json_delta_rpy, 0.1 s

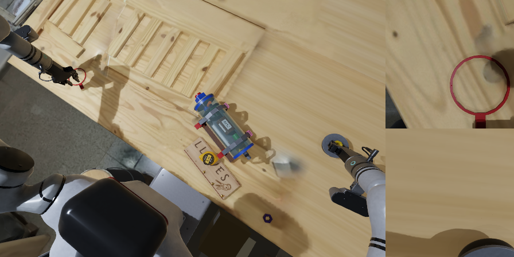R 515 -407 62, 51 7 -86, -14 99 0, 30. L 219 574 63, 0 -1 -100, 88 -47 0, 28. Camera 228 -95 763, 11 19 -97, 54 -84 -10

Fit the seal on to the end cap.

{"right": {"grip": 0.00}, "left": {"position": {"x": -0.7, "y": 0.2, "z": -9.3}, "rotation": {"roll": -0.4, "pitch": 0.1, "yaw": 0.5}, "grip": 0.41}}
